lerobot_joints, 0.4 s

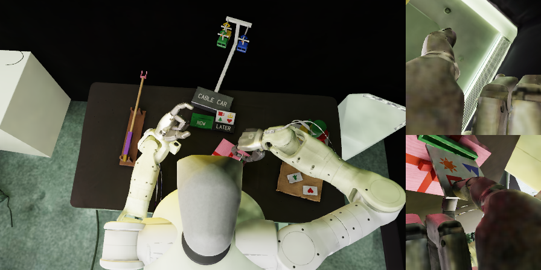R joints 87 -63 -10 113 -113 15 23, 330 -119 173, -27 19 -95, -64 -76 3, 0, tips -26 -92 191, -23 -96 191, -16 -76 100, 4 -80 92, 22 -87 79. L joints 12 -14 80 97 -78 27 33, 396 71 362, -23 -84 49, 96 -10 27, 74, tips -45 64 199, -44 152 197, -12 79 98, 5 80 91, 25 86 80. Camera 5 4 1310, 34 2 -94, 4 -100 -1
{"right_j1.pos": 87.4, "right_j2.pos": -63.2, "right_j3.pos": -10.1, "right_j4.pos": 112.5, "right_j5.pos": -112.6, "right_j6.pos": 14.5, "right_j7.pos": 23.1, "right_grip.pos": 1, "right_thumb_x.pos": -25.8, "right_thumb_y.pos": -92.2, "right_thumb_z.pos": 190.9, "right_index_x.pos": -23.4, "right_index_y.pos": -96.3, "right_index_z.pos": 191.1, "right_middle_x.pos": -15.5, "right_middle_y.pos": -75.7, "right_middle_z.pos": 99.5, "right_ring_x.pos": 3.7, "right_ring_y.pos": -80.3, "right_ring_z.pos": 92.4, "right_little_x.pos": 22.0, "right_little_y.pos": -87.3, "right_little_z.pos": 79.1, "left_j1.pos": 11.9, "left_j2.pos": -14.3, "left_j3.pos": 79.8, "left_j4.pos": 97.5, "left_j5.pos": -77.7, "left_j6.pos": 27.0, "left_j7.pos": 33.4, "left_grip.pos": 78, "left_thumb_x.pos": -44.8, "left_thumb_y.pos": 64.1, "left_thumb_z.pos": 198.8, "left_index_x.pos": -43.9, "left_index_y.pos": 151.5, "left_index_z.pos": 197.4, "left_middle_x.pos": -12.3, "left_middle_y.pos": 79.2, "left_middle_z.pos": 97.6, "left_ring_x.pos": 5.3, "left_ring_y.pos": 80.2, "left_ring_z.pos": 91.2, "left_little_x.pos": 24.5, "left_little_y.pos": 85.6, "left_little_z.pos": 80.3}

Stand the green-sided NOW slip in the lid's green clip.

{"right_j1.pos": 86.3, "right_j2.pos": -64.5, "right_j3.pos": -10.6, "right_j4.pos": 113.6, "right_j5.pos": -113.1, "right_j6.pos": 12.3, "right_j7.pos": 21.0, "right_grip.pos": 0, "right_thumb_x.pos": -26.0, "right_thumb_y.pos": -91.9, "right_thumb_z.pos": 191.1, "right_index_x.pos": -23.4, "right_index_y.pos": -96.4, "right_index_z.pos": 191.2, "right_middle_x.pos": -15.5, "right_middle_y.pos": -75.6, "right_middle_z.pos": 99.6, "right_ring_x.pos": 3.7, "right_ring_y.pos": -80.3, "right_ring_z.pos": 92.4, "right_little_x.pos": 22.0, "right_little_y.pos": -87.3, "right_little_z.pos": 79.1, "left_j1.pos": 11.9, "left_j2.pos": -14.3, "left_j3.pos": 79.8, "left_j4.pos": 97.5, "left_j5.pos": -77.7, "left_j6.pos": 27.0, "left_j7.pos": 33.4, "left_grip.pos": 80, "left_thumb_x.pos": -44.7, "left_thumb_y.pos": 64.3, "left_thumb_z.pos": 198.9, "left_index_x.pos": -43.6, "left_index_y.pos": 150.9, "left_index_z.pos": 197.5, "left_middle_x.pos": -12.3, "left_middle_y.pos": 79.2, "left_middle_z.pos": 97.6, "left_ring_x.pos": 5.3, "left_ring_y.pos": 80.2, "left_ring_z.pos": 91.2, "left_little_x.pos": 24.5, "left_little_y.pos": 85.6, "left_little_z.pos": 80.3}
